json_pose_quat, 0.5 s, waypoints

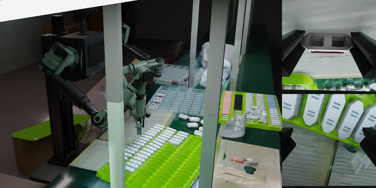R 419 -255 83, 0 0 -100, 18 -98 0, 73. L 304 38 13, 46 -8 -88, 18 98 0, 53. Camera 938 -1677 846, -32 88 -34, 94 34 0
{"right": {"position": [0.419, -0.255, 0.083], "rotation": [0.001, -0.996, -0.090, 0.000], "gripper": 0.073}, "left": {"position": [0.304, 0.038, 0.013], "rotation": [0.243, 0.089, 0.966, -0.021], "gripper": 0.053}}

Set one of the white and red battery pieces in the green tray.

{"right": {"position": [0.421, -0.252, 0.084], "rotation": [0.001, -0.996, -0.092, 0.000], "gripper": 0.075}, "left": {"position": [0.308, 0.036, 0.044], "rotation": [0.226, 0.065, 0.971, -0.037], "gripper": 0.049}}
